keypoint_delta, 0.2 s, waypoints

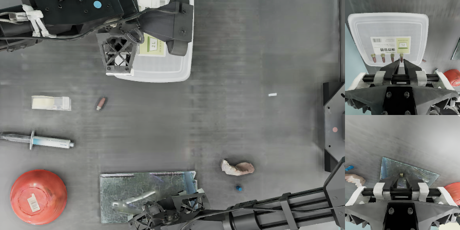R 55 839 -177, -1 100 -1, -94 -1 -33, 11. L -24 761 150, 11 99 -1, -4 -1 -100, 9. Camera 859, 8 100 1, 100 -8 0

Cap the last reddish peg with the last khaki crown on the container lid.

R500500500490500496511500504 L500500500500500491500500509
